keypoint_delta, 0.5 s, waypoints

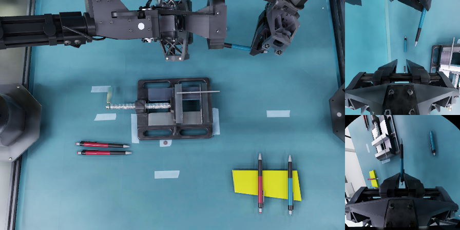R 170 668 308, -40 86 -32, 21 42 89, 8. L 11 633 357, 34 81 47, 1 50 -87, 26. Camera 782, -4 98 22, 100 4 0

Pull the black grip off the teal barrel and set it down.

R448496588520490468509486453 L500500500500502494501498502
